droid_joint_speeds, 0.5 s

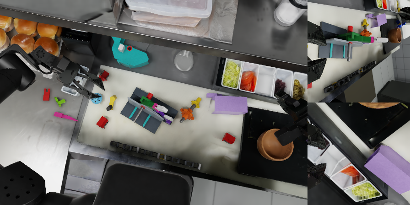R joints -41 -76 57 -82 43 -31 19, 514 -431 153, 54 25 -80, 46 71 53, 33. L joints -49 70 -74 -79 39 -26 -73, 367 252 181, -17 -80 -58, -97 23 -3, 27. Camera 153 -9 1110, 23 6 -97, 23 -97 0

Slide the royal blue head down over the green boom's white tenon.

[0.05, -0.21, 0.13, 0.20, 0.22, -0.15, 0.51, 0.64, 0.00, 0.00, 0.00, 0.00, 0.00, 0.00, 0.00, 0.71]
